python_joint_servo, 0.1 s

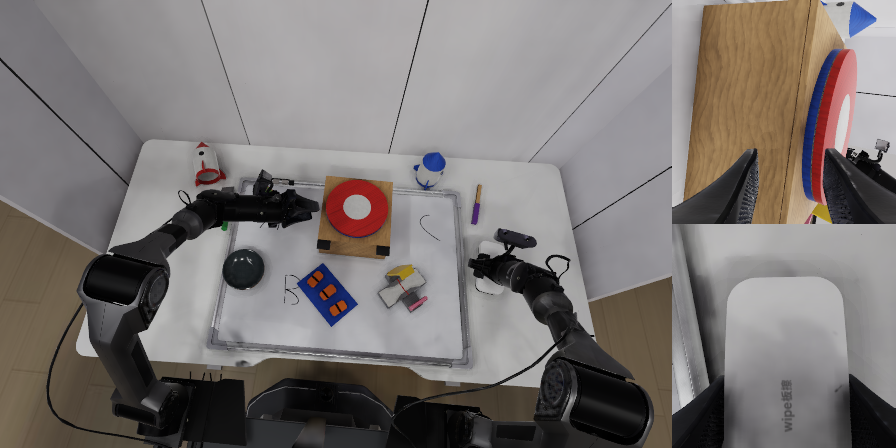R joints -11 97 -48 5 21 -7, 351 -379 44, 41 -4 -91, -17 -98 -3, 58. L joints -7 118 -71 -87 55 35, 426 63 117, 27 -86 -42, 13 -40 91, 35. Camera 63 -20 876, 40 2 -92, 9 -100 1
right.servo_j([-0.194, 1.701, -0.830, 0.084, 0.362, -0.116])
right.gripper.move(0.058)
left.servo_j([-0.129, 2.063, -1.245, -1.524, 0.958, 0.618])
left.gripper.move(0.035)

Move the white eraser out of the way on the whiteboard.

right.servo_j([-0.313, 1.632, -0.717, 0.231, 0.267, -0.355])
right.gripper.move(0.053)
left.gripper.move(0.034)
